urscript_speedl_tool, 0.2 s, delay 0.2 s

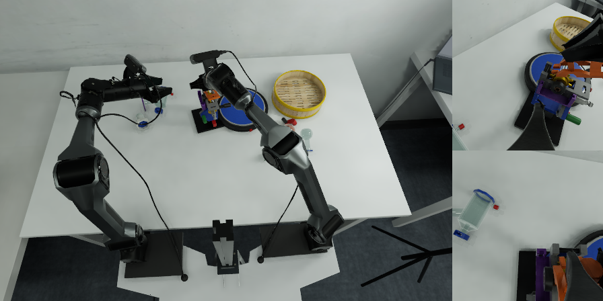R -75 706 645, -24 75 62, 94 2 33, 18. L -215 658 584, 72 47 51, 63 -13 -77, 54. Camera 924, -1 89 46, 100 1 0

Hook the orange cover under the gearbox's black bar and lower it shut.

speedl(in_tool([-0.012, 0.004, 0.033, -0.02, -0.05, 0.03]), a=5) # right
rq_move(247) # right
speedl(in_tool([0.003, 0.000, 0.000, 0.00, 0.01, -0.01]), a=5) # left
rq_move(114) # left
